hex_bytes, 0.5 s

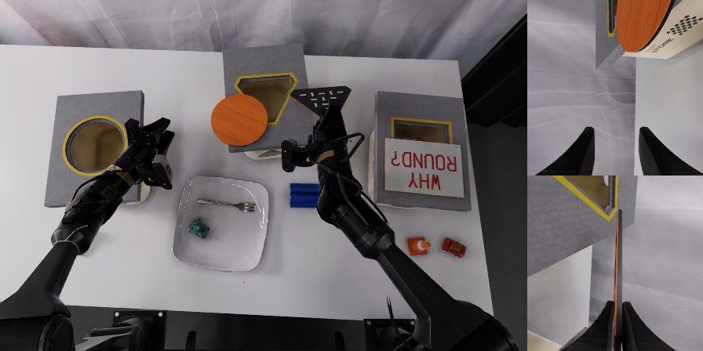R 124 609 308, 5 46 89, -3 -89 46, 5. L -219 652 299, 44 31 84, 1 94 -35, 32. Camera 859, -1 96 29, 100 1 0

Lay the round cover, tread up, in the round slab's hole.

800800800800800800FFF9CA8C8905819B2BA30B0C
